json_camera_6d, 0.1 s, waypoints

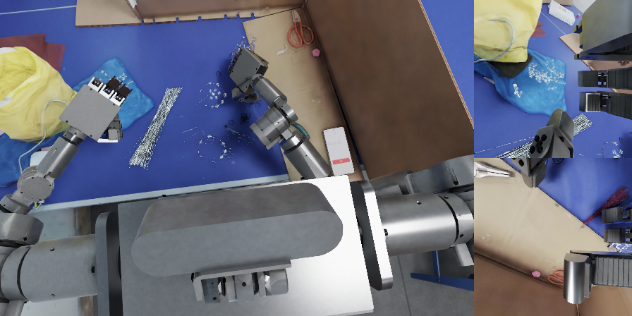R 69 -264 921, 53 8 85, 20 96 -22, 103, tips -60 -37 151, -90 -151 147, -69 -175 144, -5 -90 64. L -348 -145 778, -16 -3 99, 13 -99 0, 21, tips -57 92 119, -57 117 115, -33 140 123, -11 105 32. Camera 910, 0 -17 -99
{"right": {"position": [0.069, -0.264, 0.921], "rotation": [0.827, -0.279, -0.489, 0.195, 0.957, -0.217], "gripper": 0.103, "thumb": [-0.060, -0.037, 0.151], "index": [-0.090, -0.151, 0.147], "middle": [-0.069, -0.175, 0.144], "ring": [-0.005, -0.090, 0.064]}, "left": {"position": [-0.348, -0.145, 0.778], "rotation": [-0.978, -0.132, -0.159, 0.134, -0.991, -0.005], "gripper": 0.021, "thumb": [-0.057, 0.092, 0.119], "index": [-0.057, 0.117, 0.115], "middle": [-0.033, 0.140, 0.123], "ring": [-0.011, 0.105, 0.032]}}

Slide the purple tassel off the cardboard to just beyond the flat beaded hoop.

{"right": {"position": [0.065, -0.263, 0.921], "rotation": [0.826, -0.278, -0.490, 0.195, 0.957, -0.214], "gripper": 0.105, "thumb": [-0.060, -0.037, 0.150], "index": [-0.090, -0.151, 0.147], "middle": [-0.069, -0.175, 0.144], "ring": [-0.005, -0.090, 0.064]}, "left": {"position": [-0.349, -0.145, 0.778], "rotation": [-0.979, -0.131, -0.159, 0.133, -0.991, -0.002], "gripper": 0.023, "thumb": [-0.057, 0.092, 0.118], "index": [-0.057, 0.116, 0.114], "middle": [-0.033, 0.139, 0.122], "ring": [-0.011, 0.105, 0.032]}}
